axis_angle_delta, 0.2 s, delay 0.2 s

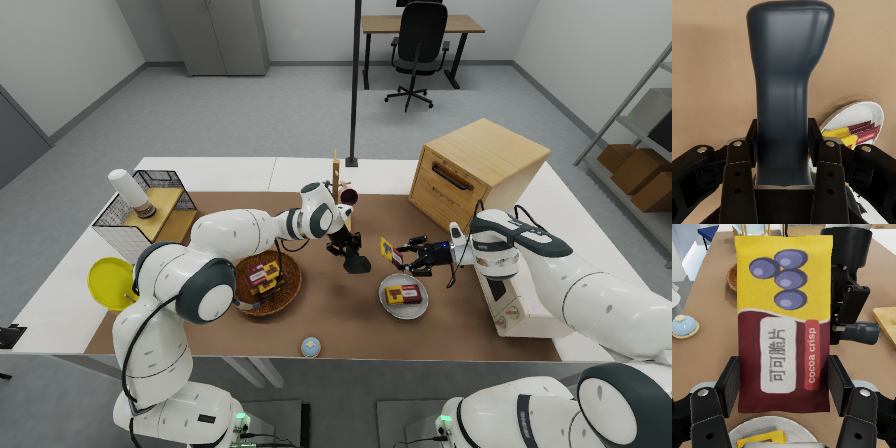R 415 -181 209, 11 91 -41, 99 -12 0, 66. L 512 -34 86, -14 -41 -90, 10 -91 40, 42. Camera -81 17 964, 65 1 -76, 1 -100 -1

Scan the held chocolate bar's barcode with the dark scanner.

right gripper: 2.6
left position: 0.1 -1.5 1.6; rotation: -0.95 0.32 0.01 6.1; gripper: 0.2
